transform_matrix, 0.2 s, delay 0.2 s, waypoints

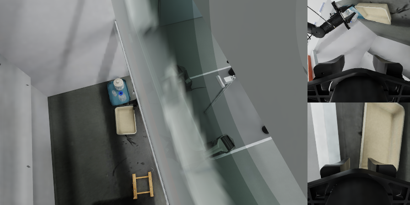R 485 -173 75, 43 16 -89, 90 -10 42, 38. L 428 148 248, 48 -86 -20, 72 51 -47, 66. Camera 522 328 1325, -13 -37 -92, -94 33 0
right matrix: 0.020 0.903 0.430 0.485 0.983 -0.098 0.158 -0.173 0.185 0.419 -0.889 0.075; gripper: 0.038
left matrix: -0.506 0.718 0.478 0.428 -0.084 0.510 -0.856 0.148 -0.859 -0.473 -0.197 0.248; gripper: 0.066

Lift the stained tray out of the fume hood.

right matrix: 0.026 0.890 0.455 0.496 0.974 -0.124 0.188 -0.168 0.223 0.439 -0.871 0.071
left matrix: -0.499 0.722 0.479 0.428 -0.087 0.509 -0.857 0.148 -0.862 -0.469 -0.191 0.248
